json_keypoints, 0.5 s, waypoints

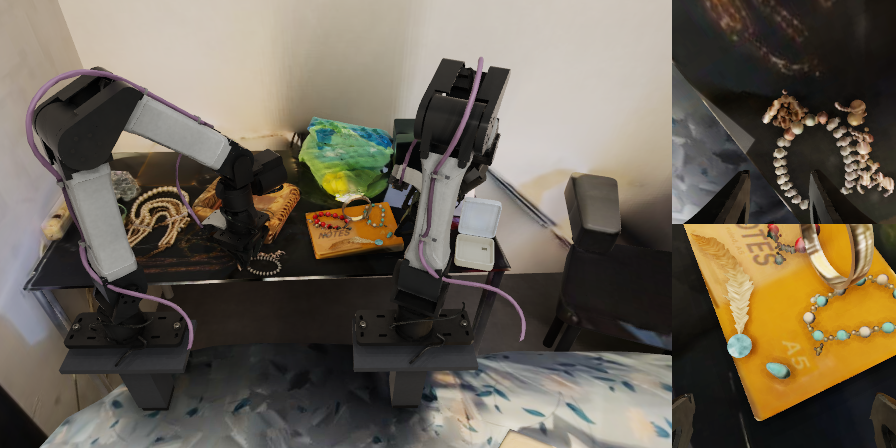R 255 -260 76, 16 62 -77, 96 -28 -2, 85. L 178 64 39, 0 0 -100, 90 -44 0, 28. Camera -490 -121 713, 75 1 -66, 0 -100 -1
{"right": {"points": [235.0, -334.3, 167.8, 203.9, -245.2, 76.8, 305.1, -274.6, 74.6]}, "left": {"points": [178.9, 64.5, 159.4, 200.0, 53.6, 39.3, 156.6, 75.2, 39.5]}}

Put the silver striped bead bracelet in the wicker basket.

{"right": {"points": [235.0, -334.3, 167.8, 203.9, -245.2, 76.7, 305.3, -274.6, 74.5]}, "left": {"points": [179.2, 62.3, 158.8, 201.4, 51.2, 39.0, 158.3, 72.2, 38.6]}}
